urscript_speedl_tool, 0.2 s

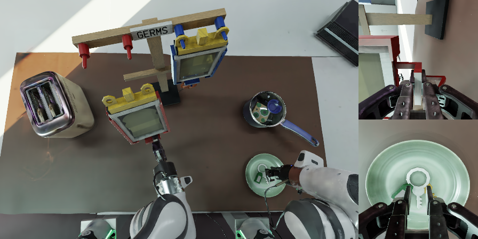R 420 687 -124, 0 100 -5, 95 2 30, 24. L -81 595 17, -32 38 87, 10 93 -36, 12. Camera 763, 2 99 15, 100 -2 0

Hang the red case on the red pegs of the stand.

speedl(in_tool([0.000, 0.000, 0.000, 0.00, 0.00, 0.00]), a=5) # right
rq_move(186) # right
speedl(in_tool([-0.018, -0.077, 0.126, 0.47, 0.10, 0.05]), a=5) # left
rq_move(255) # left
